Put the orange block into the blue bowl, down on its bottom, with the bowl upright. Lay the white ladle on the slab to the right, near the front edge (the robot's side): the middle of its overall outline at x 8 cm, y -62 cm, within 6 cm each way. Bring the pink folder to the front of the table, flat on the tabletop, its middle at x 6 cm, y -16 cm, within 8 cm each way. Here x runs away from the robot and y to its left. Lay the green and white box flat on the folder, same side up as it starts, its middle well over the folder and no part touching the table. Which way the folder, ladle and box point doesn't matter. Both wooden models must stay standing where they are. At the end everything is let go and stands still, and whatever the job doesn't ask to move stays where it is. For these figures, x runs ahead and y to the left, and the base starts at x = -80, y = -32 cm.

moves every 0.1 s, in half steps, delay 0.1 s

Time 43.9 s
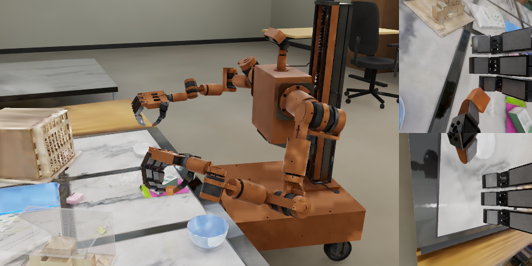C520 R428685795504598520585507448046e550648863 L472684588495594466400494499019e575683567 E500547

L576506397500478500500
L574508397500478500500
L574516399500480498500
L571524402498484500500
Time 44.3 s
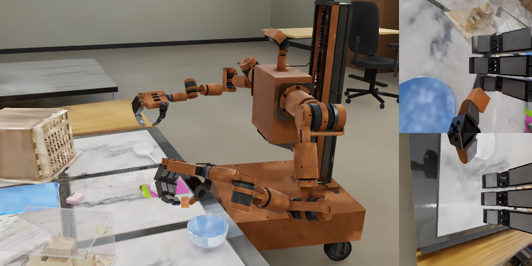C520 R428685795504598520585507449046e549648863 L488685565501594465402495483019e590687562 E500547

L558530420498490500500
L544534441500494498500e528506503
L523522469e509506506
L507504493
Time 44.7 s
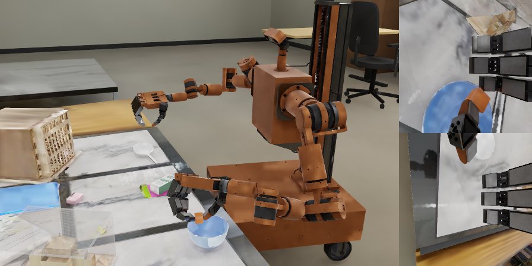C520 R428685794504598520586507449046e549648863 L499690549504593464403495475019e599688560 E500547

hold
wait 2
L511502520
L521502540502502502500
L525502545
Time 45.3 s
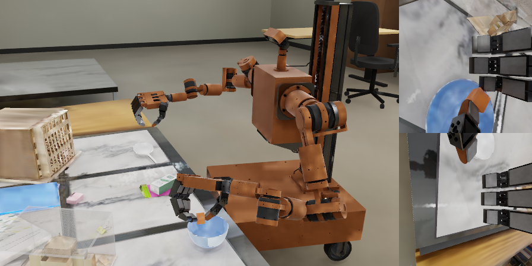C520 R428685794504598520586507449046e549648863 L501690552504593465403494476019e601689562 E500547

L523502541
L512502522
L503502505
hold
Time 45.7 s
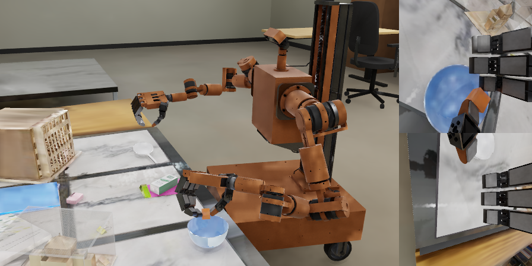C520 R428685794504598520586507449046e549648863 L505691559503594465403494477019e605691567 E500547

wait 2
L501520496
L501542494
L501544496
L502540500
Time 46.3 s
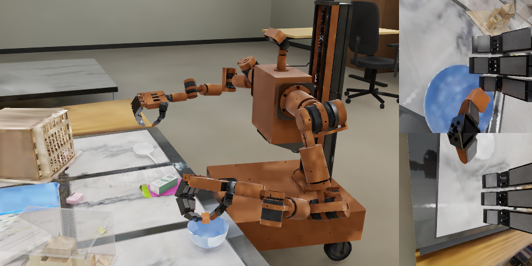C520 R428685794504598520586507449046e549648863 L505694558502594465403493476019e606692568 E500547

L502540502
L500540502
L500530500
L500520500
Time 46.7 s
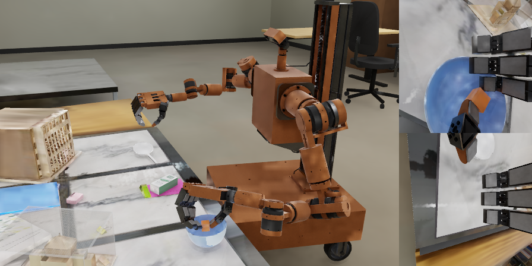C520 R428685794504598520586507449046e549648863 L505702558502594465403494476019e608693572 E500547

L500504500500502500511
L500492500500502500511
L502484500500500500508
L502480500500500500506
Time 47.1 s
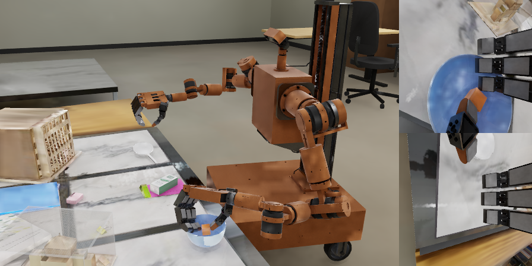C520 R428685794504598520586507449046e549648863 L505704558503594466403494477032e608693572 E500547

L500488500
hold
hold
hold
